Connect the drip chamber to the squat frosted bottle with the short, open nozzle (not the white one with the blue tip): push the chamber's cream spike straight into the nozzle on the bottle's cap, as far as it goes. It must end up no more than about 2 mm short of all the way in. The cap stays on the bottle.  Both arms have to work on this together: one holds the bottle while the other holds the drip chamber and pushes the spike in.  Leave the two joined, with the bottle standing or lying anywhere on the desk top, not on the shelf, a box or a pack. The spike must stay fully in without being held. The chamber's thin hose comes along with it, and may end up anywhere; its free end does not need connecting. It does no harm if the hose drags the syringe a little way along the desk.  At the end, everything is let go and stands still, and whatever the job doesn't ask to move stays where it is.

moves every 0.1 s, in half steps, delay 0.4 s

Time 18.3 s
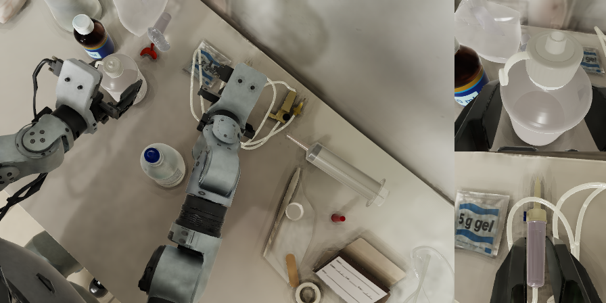C581 R496685307514572568588522457014e478640235 L452667310551542575583499444059e393657254

R503414458468460488490 L517440522511500506490
R503408449467460489490 L521446524511500506490e547490563
R507406438467462489490 L521454527511500509490e540482564
R506406431467462489490 L524454524509500508490
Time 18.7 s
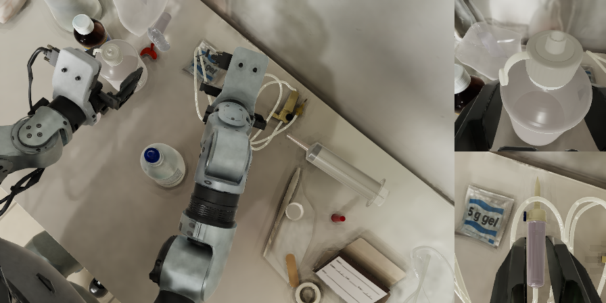C581 R498674305510579560595511470014e483633238 L454656312551537578583503445059e398658260

R507404430471464488490 L527458513509502508490
R506408425471466491490 L532462504511504509490
R495418425473468494490 L543472486512506514490e536478535
R506416422474472491490 L556478472515510514490e532478530
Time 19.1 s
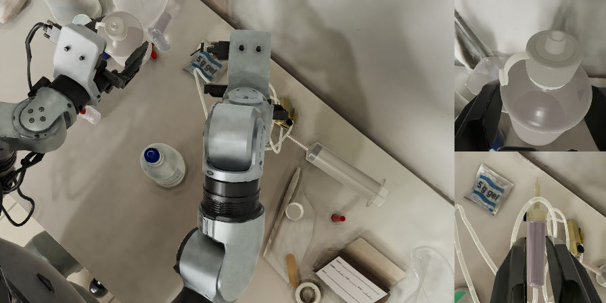C581 R501656298505588548600498493014e491618239 L459644317550530581583510445059e407656270

R515410423478474490490e496394445 L566486463516510512490
R515410426479474489490 L571486459519508510490
R520412426482478489490 L569484463525504510490
R520420432484478488490 L566482466529502512490
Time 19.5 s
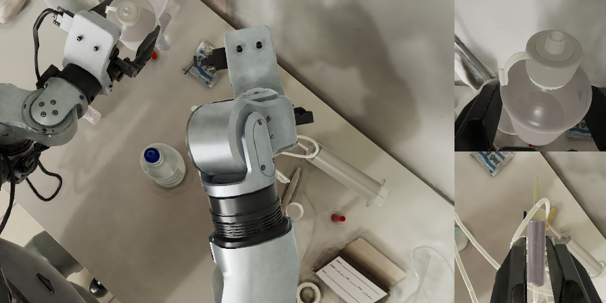C581 R504637287505593536598489515014e497596234 L465636317549525583582518446059e416653277

R519426446490480482490 L566482466532500509490
R517436456493484483490 L565480464535498509490
R509458476495488483490 L562480464539494508490
R508472491500492484490 L560478463543494507490
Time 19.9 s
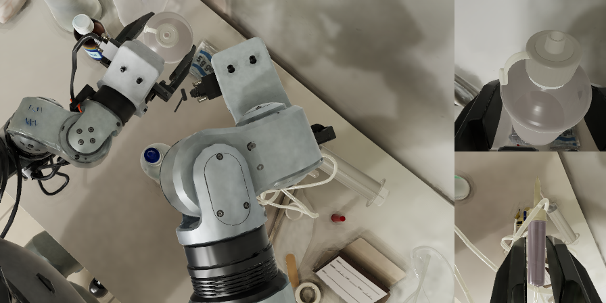C581 R505622275506596526594485532014e496580225 L476634311553520582577527443059e422651279

R503484503504496489490e485484492 L554478461546490507490e547494472
R501486507506498492490e485484495 L549474459548488506490e546496465
R499488508507500499490 L541472459546488504490
R501492507507502502490 L530470468548486506490
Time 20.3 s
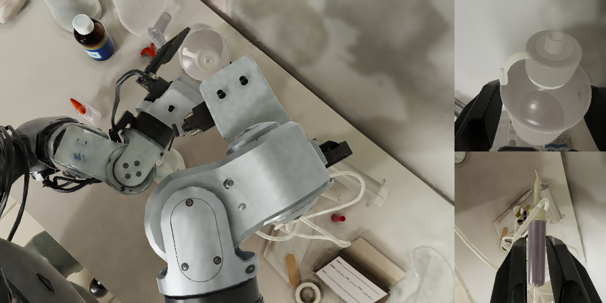C581 R507611266515597519586478545014e492573217 L488631303553505585575544451059e431648278

R501488510507502502490 L520476474537490502490
R502486509508502501490 L514480482527492500490e516500476
R502486509508502501490 L506484492516494500490e508504479
R501488507508502501490 L502486496509496498490
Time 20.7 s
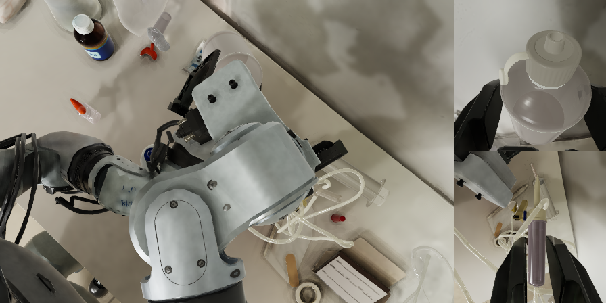C581 R507611266519596518584475548014e491571217 L497629296548485586575557468059e438647273

R500490506 L498488504504496499490
R500494503 L500490503
L498490501
L498490501
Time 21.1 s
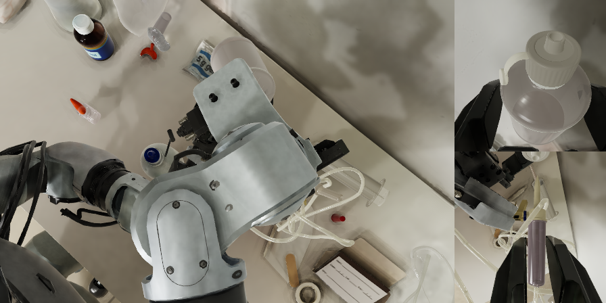C581 R507610266519596520584474547014e491571216 L500627292546475585575562477059e441647270

L498492501
L500492500
L500496500
hold
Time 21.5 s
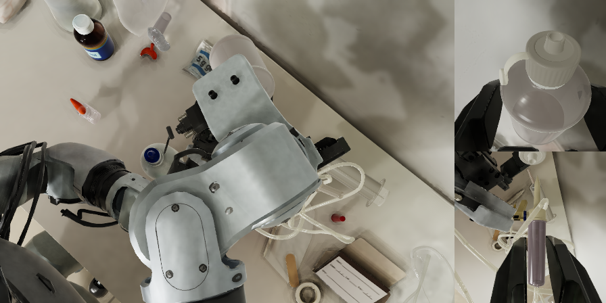C581 R507609267519596522584473546014e491571216 L500627293546474585575562478059e441647269

hold
hold
R497504503496500498490
R497506505493502498490
